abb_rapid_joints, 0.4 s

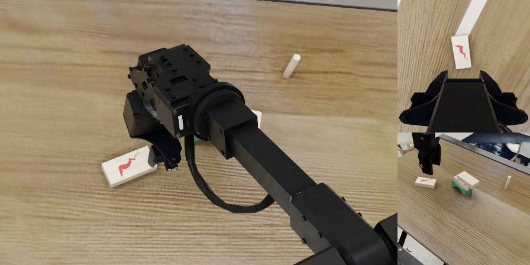R joints 24 9 23 1 57 -83, 279 125 73, 1 2 -100, 96 29 2, 43. Camera -1 197 729, 39 -17 -90, -4 -99 16
MoveAbsJ [24.3,8.8,22.6,1.3,57.0,-83.1], vmax, fine, tool0;
g_MoveTo 42.7;

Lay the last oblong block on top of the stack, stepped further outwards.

MoveAbsJ [27.3,11.5,24.2,1.3,52.8,-85.7], vmax, fine, tool0;
g_MoveTo 43.6;
